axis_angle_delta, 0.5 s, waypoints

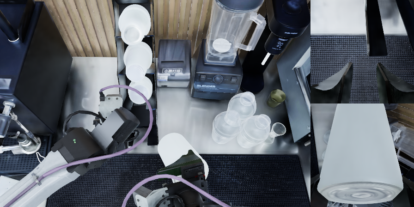R 144 -64 310, 75 22 -63, 61 15 78, 75. L 238 136 222, 58 -1 -81, 1 -100 2, 32. Camera -3 4 948, 45 3 -89, 3 -100 -2

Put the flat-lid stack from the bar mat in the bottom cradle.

right position: 0.3 1.2 0.0; rotation: -0.84 0.53 -0.05 0.6; gripper: 3.5
left position: 1.4 6.5 5.0; rotation: 0.14 0.96 -0.25 3.7; gripper: 3.2
